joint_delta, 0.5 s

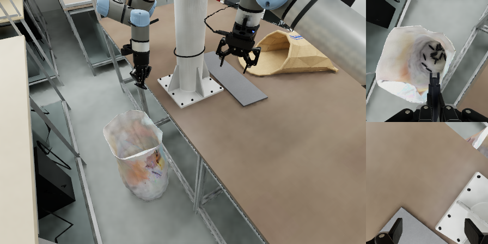R joints -22 -93 155 -106 74 -108, 12 -247 226, -6 8 -100, -56 82 9, 88. L joints 34 -118 -109 -92 -74 131, -266 75 60, -22 -7 -97, 87 44 -23, 12. Camera -474 -682 634, 34 57 -75, 85 -52 -2

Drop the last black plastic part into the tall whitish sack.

L578425641423568389488
